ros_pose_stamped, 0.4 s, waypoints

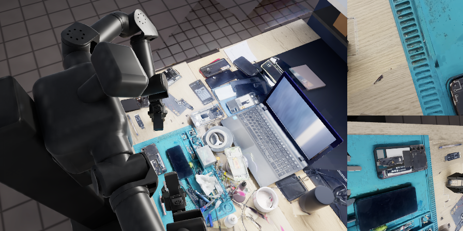R 147 -203 137, 12 65 -75, 98 -18 0, 33. L 244 168 17, 0 0 -100, -94 34 0, 23. Camera 33 -476 1231, 21 46 -87, 91 -41 0
right_pose: {position: {x: 0.1470, y: -0.2031, z: 0.1370}, orientation: {x: -0.718, y: -0.599, z: -0.273, w: 0.227}}
right_gripper: {position: 0.0325}
left_pose: {position: {x: 0.2440, y: 0.1679, z: 0.0173}, orientation: {x: 0.575, y: -0.818, z: -0.001, w: 0.000}}
left_gripper: {position: 0.0225}

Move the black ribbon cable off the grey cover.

right_pose: {position: {x: 0.1472, y: -0.2033, z: 0.1371}, orientation: {x: -0.718, y: -0.599, z: -0.272, w: 0.227}}
right_gripper: {position: 0.0336}
left_pose: {position: {x: 0.2439, y: 0.1679, z: 0.0158}, orientation: {x: 0.575, y: -0.818, z: -0.001, w: 0.001}}
left_gripper: {position: 0.0328}
